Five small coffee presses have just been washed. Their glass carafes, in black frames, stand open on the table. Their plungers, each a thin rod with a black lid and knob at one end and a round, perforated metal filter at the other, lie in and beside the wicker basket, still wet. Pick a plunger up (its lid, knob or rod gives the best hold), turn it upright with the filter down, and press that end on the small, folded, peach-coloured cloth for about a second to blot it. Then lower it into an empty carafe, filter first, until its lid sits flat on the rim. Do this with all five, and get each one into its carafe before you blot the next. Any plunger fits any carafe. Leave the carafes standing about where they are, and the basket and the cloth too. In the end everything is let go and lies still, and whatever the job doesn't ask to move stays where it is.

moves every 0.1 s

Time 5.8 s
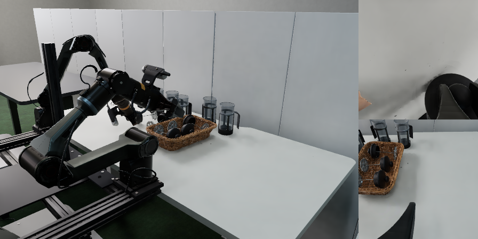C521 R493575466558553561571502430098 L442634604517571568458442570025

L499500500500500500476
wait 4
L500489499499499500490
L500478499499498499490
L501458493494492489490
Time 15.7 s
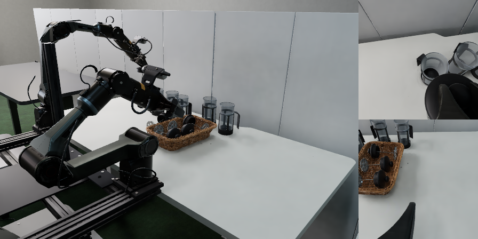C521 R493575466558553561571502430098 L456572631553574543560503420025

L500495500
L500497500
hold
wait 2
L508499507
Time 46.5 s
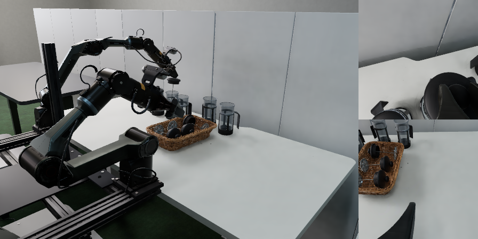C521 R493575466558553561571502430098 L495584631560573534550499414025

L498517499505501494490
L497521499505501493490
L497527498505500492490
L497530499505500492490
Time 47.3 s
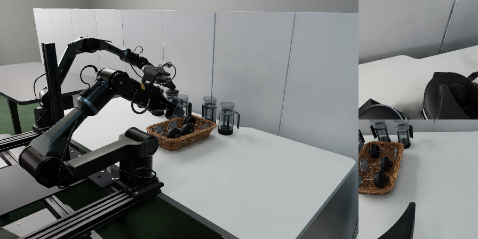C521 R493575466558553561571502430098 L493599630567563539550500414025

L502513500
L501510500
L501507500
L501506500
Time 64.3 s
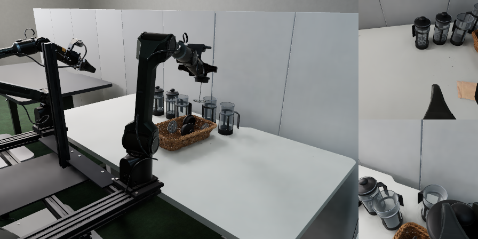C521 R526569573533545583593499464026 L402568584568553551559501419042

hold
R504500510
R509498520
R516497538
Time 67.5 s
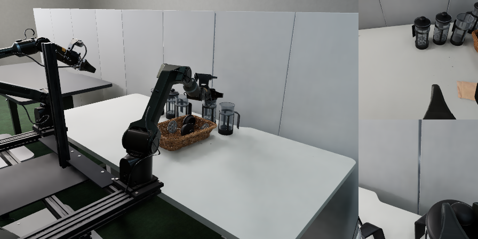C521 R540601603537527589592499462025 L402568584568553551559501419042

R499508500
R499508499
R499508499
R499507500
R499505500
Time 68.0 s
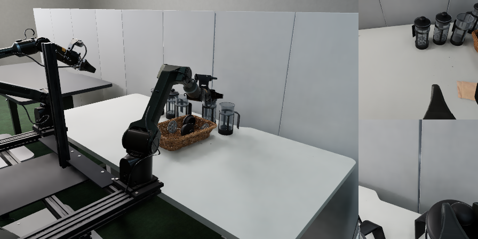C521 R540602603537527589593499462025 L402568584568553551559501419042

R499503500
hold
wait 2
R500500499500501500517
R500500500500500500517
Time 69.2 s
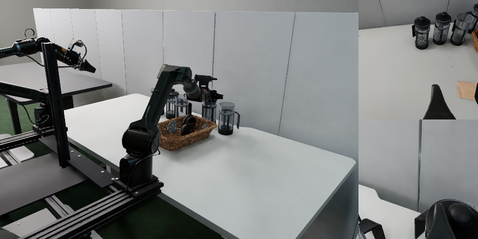C521 R540603603537527589593499462041 L402568584568553551559501419042

R496480489500501501500
R494473482500503510500
R493471477500505518500
R492483472498510533500
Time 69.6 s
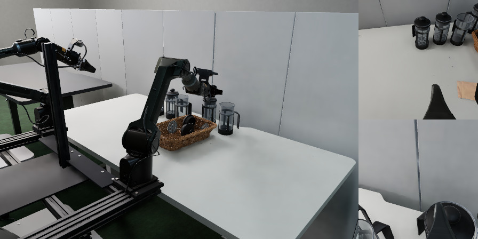C521 R538595599537530588591506460041 L402568584568553551559501419042

R491496469497515545500
R488510465495520553500
R485518462493523556500
R482524457491528556500
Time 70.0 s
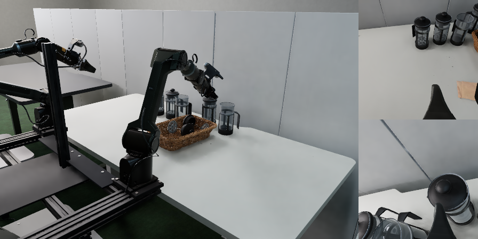C521 R534595587531555578560552439041 L402568584568553551559501419042

R479526454489531554500
R476530450486533551500
R474532447484534549500
R471533444481537546500
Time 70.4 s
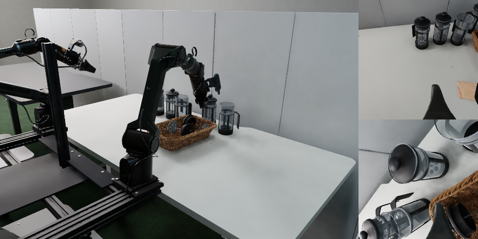C521 R527603571519579558498559419041 L402568584568553551559501419042

R467534442478539544500
R467530445477537538500
R469526448477534533500
R474518457481528525500
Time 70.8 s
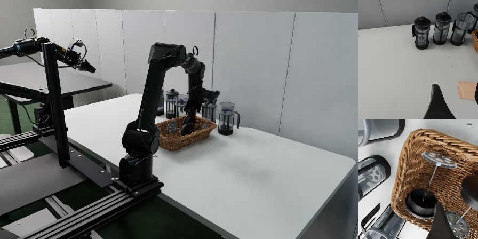C521 R517612555503595532446529421041 L402568584568553551559501419042

R478513464483523519500
R484508474488516513500
R488505481491511509500
R492503487494505506500
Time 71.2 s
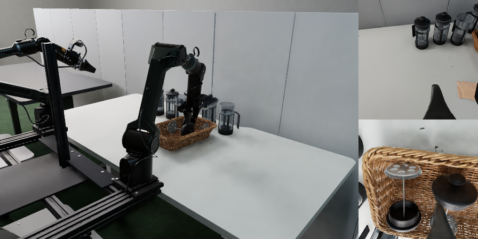C521 R513614548496597522429512430041 L402568584568553551559501419042

R494502491496502503500
R495501493497501502500
R495501494498501502500
R496501494498500502500
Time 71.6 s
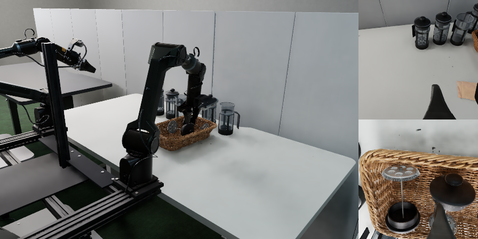C521 R513614548495598521428511431041 L402568584568553551559501419042

R496501494
R496501496
R498501497
R499500498
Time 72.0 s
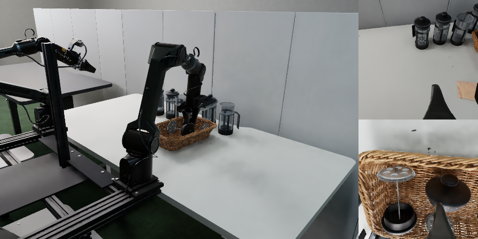C521 R512614547494598520428509431041 L402568584568553551559501419042

hold
hold
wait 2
R501510501
R503519502
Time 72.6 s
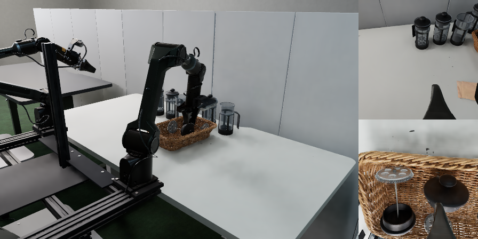C521 R512615546493598519428508431041 L402568584568553551559501419042

R504530502
R506538503
R505536502
R504530502
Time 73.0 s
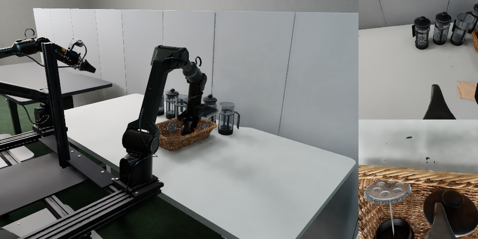C521 R513625546493598519428508431041 L402568584568553551559501419042

R503521503
R503516503
R502511502
R502508501
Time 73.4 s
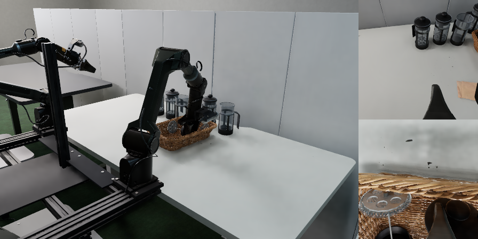C521 R514628546493598519428508431041 L402568584568553551559501419042

R501506501
R501506502
R501506502
R501506502
R501504501499500500460
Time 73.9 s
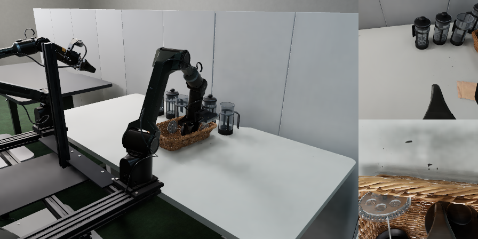C521 R514629546493598519428508431034 L402568584568553551559501419042

R500502501500500500460
R500500501500500499474
R501500501500500499475
R501500501500500500475
R501500501500500500475
hold
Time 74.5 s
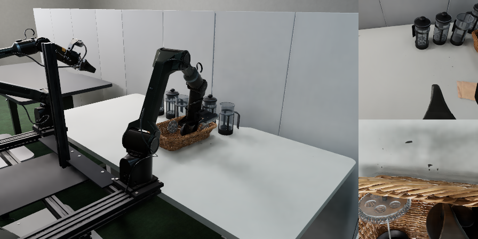C521 R514630546493598519428508431025 L402568584568553551559501419042

hold
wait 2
R500488500
R500477500
R500458500502500499490
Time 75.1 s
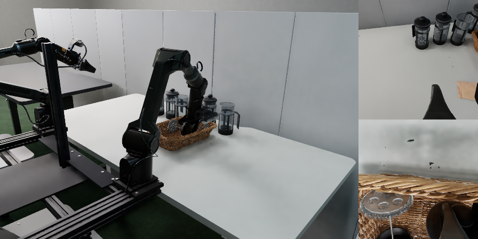C521 R514627547492598519428507431025 L402568584568553551559501419042

R501441500504500498490
R498439507509494493490
R495446513513488489490
R486455525519476481490
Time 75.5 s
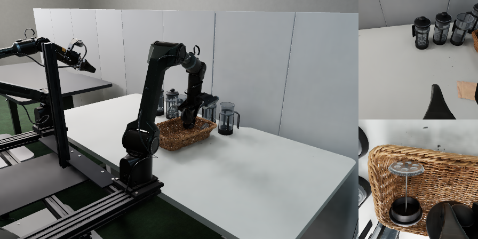C521 R514610549498596528434519428025 L402568584568553551559501419042

R479459535524466475490
R471460540526459469490
R466458542527456466490
R461459539527456462490
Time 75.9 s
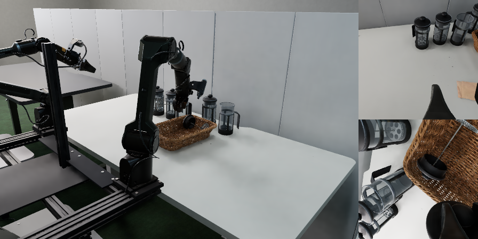C521 R504600562508584554481554418025 L402568584568553551559501419042

R457460536527456460490
R452465530526457458490
R448468526526458457490
R442475519525460455490
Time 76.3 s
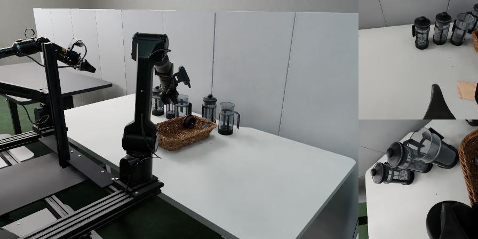C521 R488593571507563577545567441025 L402568584568553551559501419042

R438480514525461454490
R434488506525462453490
R432494500525464453490
R432504491523467455490
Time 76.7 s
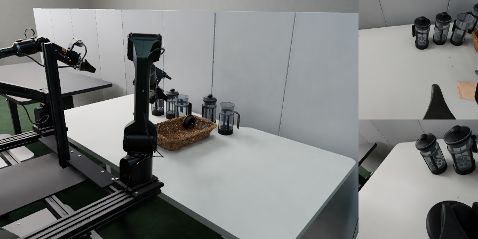C521 R467593573495541591590541486025 L402568584568553551559501419042

R435511485522470457490
R449514484518477466490
R462515486515482474490
R477512491510489485490
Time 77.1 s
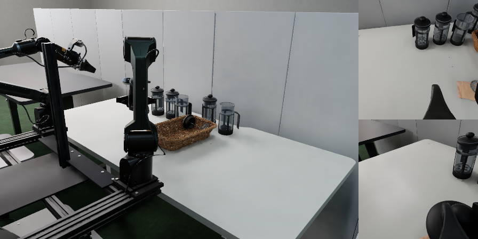C521 R451600568483531594599506516025 L402568584568553551559501419042

R487510495507494491490
R493505497505497496490
R495502498504498498490
R496498498504499499490
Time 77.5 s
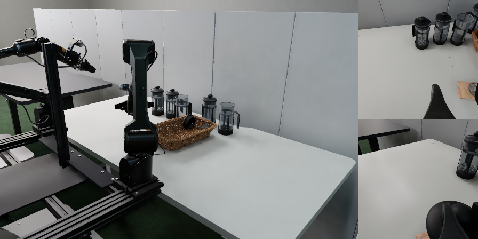C521 R450604568482529594598501519025 L402568584568553551559501419042

R497496499503499499490
R497494499503499499490
R497494499
R497494499
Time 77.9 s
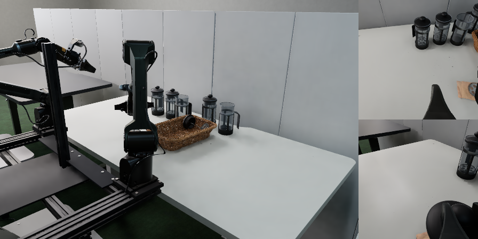C521 R449605568481529594598500519025 L402568584568553551559501419042

R498494499
R498495499
R499496499
R500497499
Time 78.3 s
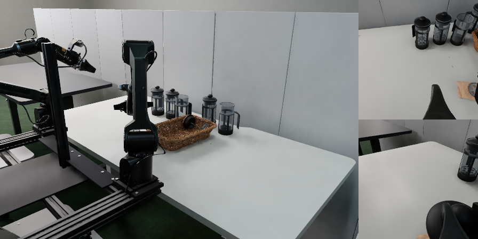C521 R449604567481528594598499520025 L402568584568553551559501419042

R500498500
R500498500
R501498500
R500498500
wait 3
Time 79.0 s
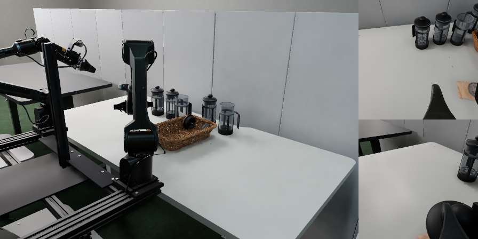C521 R449604567481527594598499520025 L402568584568553551559501419042

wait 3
R501505500
R501511499500499499490
R501516499
R502521500498500499490
R501522499497500499490
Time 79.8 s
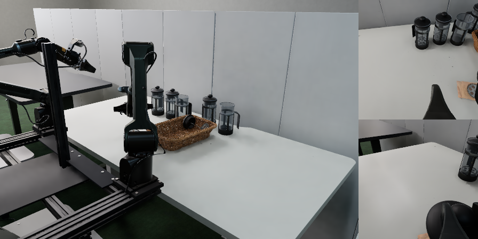C521 R448606567481527594598499520025 L402568584568553551559501419042

R502520498496500498490
R503517498496500499490
R503517497496500499490
R503516497496500499490
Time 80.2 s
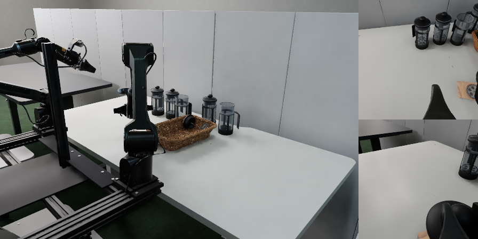C521 R448608567481527594598499520025 L402568584568553551559501419042

R502516497496500499490
R502516497495500499490
R502516497495500499490
R503516497495500499490
R503516497495500499490
R502515497496500499490
R501514497496500499490
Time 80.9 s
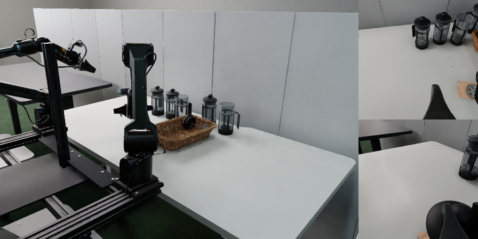C521 R448608567481526595598498521025 L402568584568553551559501419042

R501514497496500499490
R501510498497500499490
R501505500
R500501501499500500490
R500497502
R501493501500500500490
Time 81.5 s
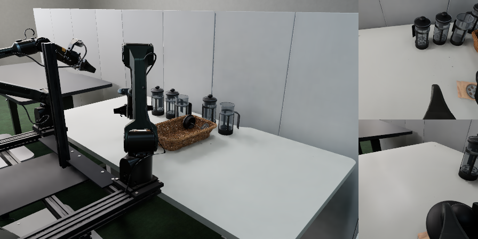C521 R448608567481526595598498521025 L402568584568553551559501419042

R501488500501500500490
R504479502502501500490
R508469504
R525455513504506501490
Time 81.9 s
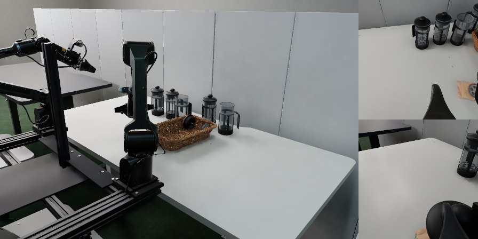C521 R450606567482530594598498519025 L402568584568553551559501419042

R541442522507510501490
R556432526509513501490
R565427526510515501490
R571429519508516501490
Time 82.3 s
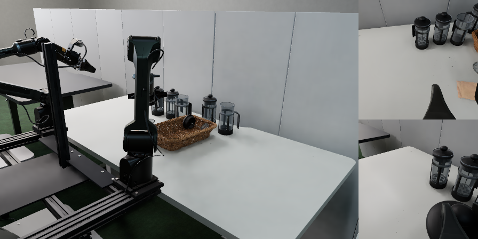C521 R469592574496528596600498505025 L402568584568553551559501419042

R574432513507516501490
R577438505505517501490
R580442499503517501490
R581448491501518501490
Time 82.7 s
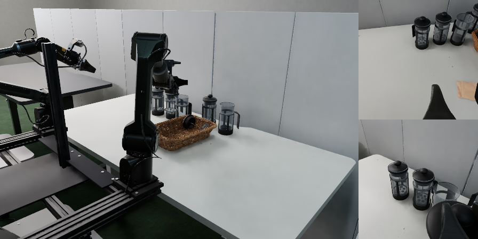C521 R495580575515530594599498485025 L402568584568553551559501419042

R582452485499518501490
R580459476498518501490
R580464471496519502490
R572470467496518502490
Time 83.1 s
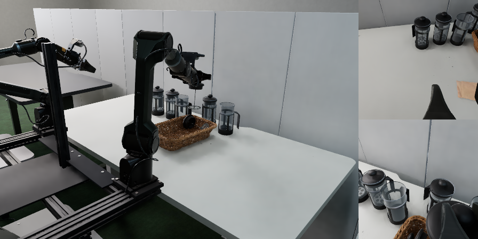C521 R523574567533540585593498464025 L402568584568553551559501419042

R564474466496516502490
R550477471498513502490
R539477476499510502490
R525476484501507500490
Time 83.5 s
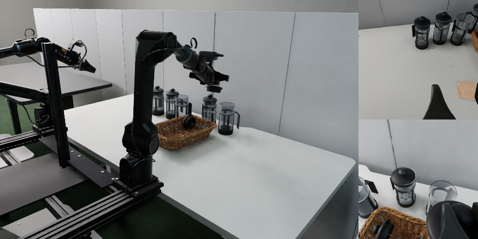C521 R540575556543550575587498451025 L402568584568553551559501419042

R515475491503505499490
R507473497505503498490
R504472500506501497490
R502472502507500496490
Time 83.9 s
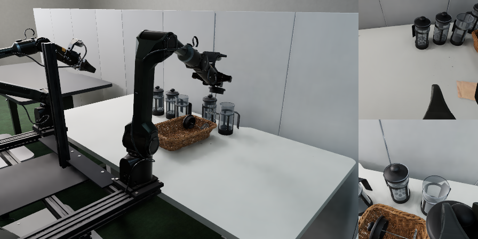C521 R542576554544553572586498449025 L402568584568553551559501419042

R502471503507500496490
R502471503507501496490
R502472503507501496490
R502476502506500497490
